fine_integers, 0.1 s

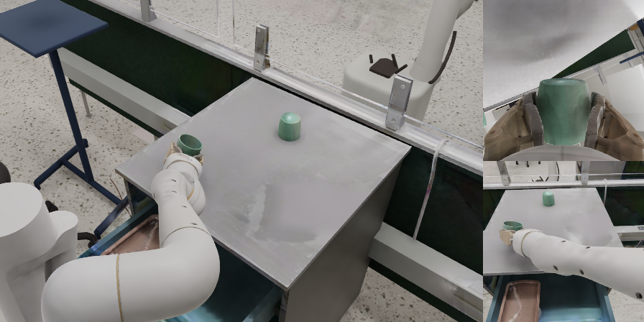R 525 179 68, 67 65 -36, -52 75 41, 67. Camera -105 -574 914, 56 49 -67, 66 -75 0
52465,17873,6761,-3274,19962,8034,6650

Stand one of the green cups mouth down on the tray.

47811,19151,7082,-844,21901,10877,6352
